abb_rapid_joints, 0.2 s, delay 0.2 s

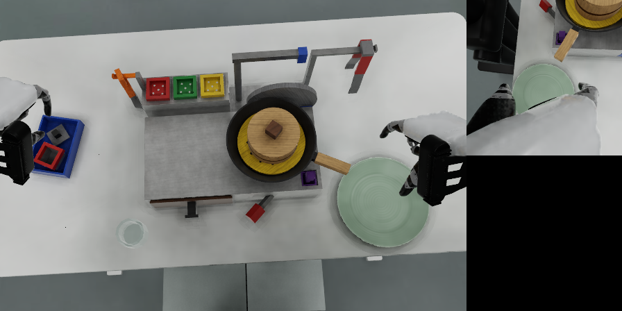R joints 121 -74 -37 115 -52 25 -15, 337 -254 190, -18 38 -90, 98 10 -16, 87, tips 0 99 197, 7 199 203, -15 120 159, -37 126 154, -58 132 150. L joints -91 75 4 -97 79 -26 3, 430 314 215, 3 -19 -98, 96 -26 8, 27, tips 6 105 200, 7 167 213, 18 115 159, 40 119 155, 62 123 151. Camera 150 -4 866, 30 1 -95, -5 -100 -3
T_ROB_R: MoveAbsJ [121.1,-74.4,-36.7,114.7,-51.5,25.5,-14.9], vmax, fine, tool0;
T_ROB_R: g_MoveTo 87.0;
T_ROB_R: Set_thumb [-0.1,99.1,196.9];
T_ROB_R: Set_index [7.0,199.1,202.6];
T_ROB_R: Set_middle [-15.4,120.4,159.3];
T_ROB_R: Set_ring [-37.0,126.1,154.3];
T_ROB_R: Set_little [-58.5,132.2,150.4];
T_ROB_L: MoveAbsJ [-90.8,75.0,4.1,-96.6,79.2,-26.1,2.8], vmax, fine, tool0;
T_ROB_L: g_MoveTo 27.4;
T_ROB_L: Set_thumb [5.8,104.8,199.8];
T_ROB_L: Set_index [7.1,166.6,212.8];
T_ROB_L: Set_middle [18.3,114.7,159.2];
T_ROB_L: Set_ring [40.5,119.3,155.2];
T_ROB_L: Set_little [62.3,123.1,151.0];

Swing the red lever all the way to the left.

T_ROB_R: MoveAbsJ [121.3,-80.0,-37.6,105.4,-76.5,23.3,-1.2], vmax, fine, tool0;
T_ROB_R: g_MoveTo 90.8;
T_ROB_R: Set_index [7.0,199.0,202.6];
T_ROB_R: Set_little [-58.4,132.2,150.3];
T_ROB_L: g_MoveTo 33.0;
T_ROB_L: Set_thumb [5.8,105.5,199.8];
T_ROB_L: Set_index [7.1,165.8,212.8];
